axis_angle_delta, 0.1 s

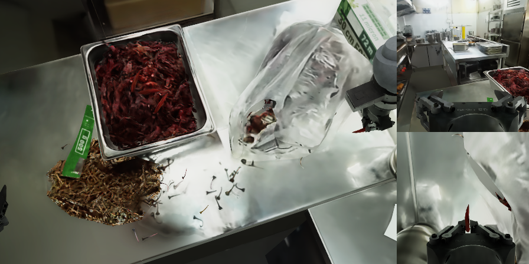R 360 -505 56, -1 -17 -99, 100 1 -1, 10. L 418 333 247, 92 -27 -27, -29 -96 -2, 102. Camera 96 16 928, 40 -13 -91, -31 -95 0

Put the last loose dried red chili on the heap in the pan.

right position: 0.3 1.6 2.2; rotation: 0.27 -0.11 0.96 3.6; gripper: 0.9
left gripper: 10.2
